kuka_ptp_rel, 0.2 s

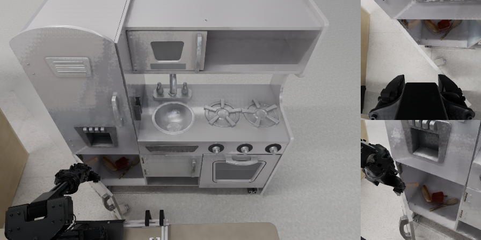R joints 11 -17 64 23 19 -12, 203 60 -43, 39 20 -90, 8 -98 -18, 56. Camera -205 -245 728, 65 -2 -76, -2 -100 0

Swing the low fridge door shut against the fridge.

PTP_REL {A1 8.32, A2 5.76, A3 3.81, A4 8.16, A5 -15.13, A6 0.63}
